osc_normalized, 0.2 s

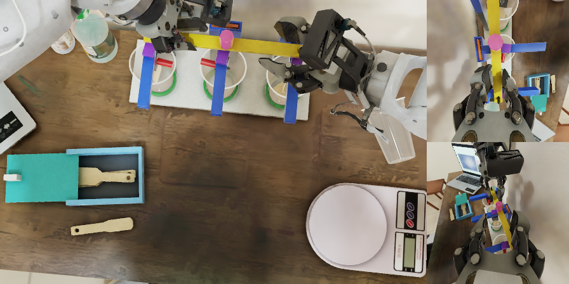R 501 -49 261, 27 92 -27, 96 -28 0, 51. L 519 77 196, 0 -47 -88, -100 1 0, 20. Camera 227 -1 1007, 16 2 -99, 14 -99 0

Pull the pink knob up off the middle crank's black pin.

[0.000, 0.000, 0.000, 0.000, 0.000, 0.000, 0.16, 0.000, 0.002, 0.000, 0.000, 0.001, 0.000, 1.00]
